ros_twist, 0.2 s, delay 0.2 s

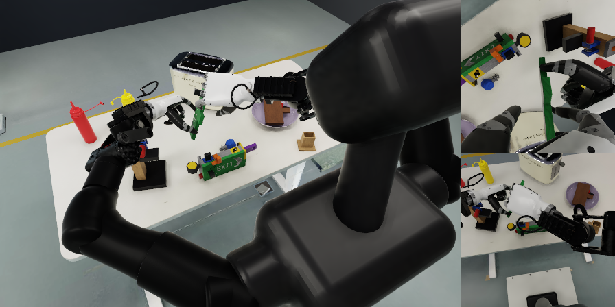R 438 46 309, 42 24 -87, 44 79 43, 38, tips -21 113 186, -21 171 203, -34 117 152, -55 123 145, -76 129 139. L 501 68 238, -35 -75 -56, 91 -43 1, 81, tips 18 107 168, 20 217 180, 30 145 130, 52 150 125, 74 154 119. Camera -105 274 811, 58 -31 -75, -47 -88 0

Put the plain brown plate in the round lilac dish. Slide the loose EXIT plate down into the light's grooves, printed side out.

right_twist: {linear: {x: 0.000, y: -0.010, z: 0.001}, angular: {x: 0.02, y: 0.00, z: -0.01}}
right_gripper: {position: 0.045}
right_thumb: {thumb_x: 0.000, thumb_y: 0.000, thumb_z: 0.000}
right_index: {index_x: 0.000, index_y: 0.000, index_z: 0.000}
right_middle: {middle_x: 0.000, middle_y: 0.000, middle_z: 0.000}
right_ring: {ring_x: 0.000, ring_y: 0.000, ring_z: 0.000}
right_little: {little_x: 0.000, little_y: 0.000, little_z: 0.000}
left_twist: {linear: {x: 0.000, y: 0.000, z: 0.000}, angular: {x: 0.00, y: 0.00, z: 0.00}}
left_gripper: {position: 0.035}
left_thumb: {thumb_x: 0.000, thumb_y: 0.000, thumb_z: 0.000}
left_index: {index_x: 0.000, index_y: 0.000, index_z: 0.000}
left_middle: {middle_x: 0.000, middle_y: 0.000, middle_z: 0.000}
left_ring: {ring_x: 0.000, ring_y: 0.000, ring_z: 0.000}
left_little: {little_x: 0.000, little_y: 0.000, little_z: 0.000}
